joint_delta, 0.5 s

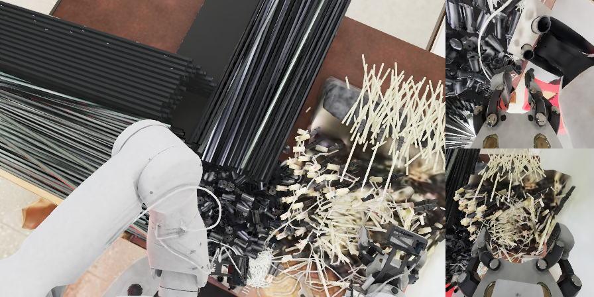R joints -89 -73 90 -126 -75 0 63, 461 -241 248, 81 13 -57, 18 -98 3, 120. L joints 166 99 -118 -117 -42 33 2, 172 57 57, 7 -12 -99, -88 -47 0, 23. Camera 224 31 1216, 20 14 -97, 56 -83 0

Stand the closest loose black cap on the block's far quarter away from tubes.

L511507506517500495501499
